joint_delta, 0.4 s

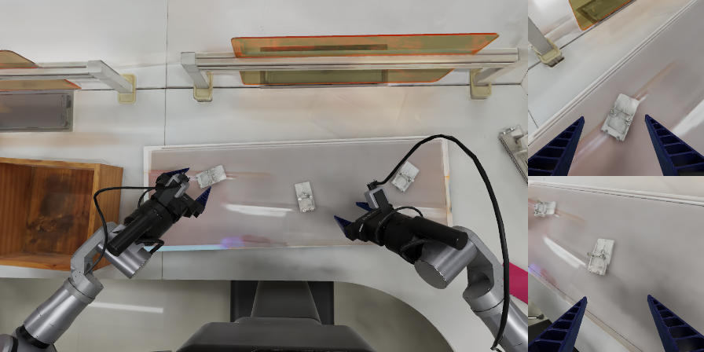R joints 8 -64 12 -131 -70 53 -82, 263 -189 129, 31 53 -79, 45 -81 -37, 78. L joints 6 68 -23 -123 44 26 88, 347 221 119, 59 -45 -67, -65 -76 -6, 79. Camera 304 3 1011, 6 4 -100, 0 -100 -4

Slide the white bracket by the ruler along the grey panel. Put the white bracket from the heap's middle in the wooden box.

R185596671592529752690499 L273570365552694634626499
